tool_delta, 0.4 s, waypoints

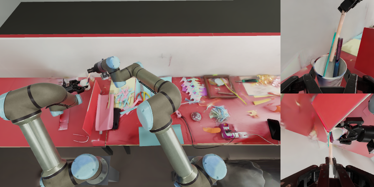R -376 847 733, -70 63 33, -65 -37 -67, 10. L -460 983 709, 67 40 62, 68 0 -73, 67. Camera 1041, -1 85 53, 100 1 0

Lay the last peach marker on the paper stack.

R469497437501502502490 L500500500500500500460
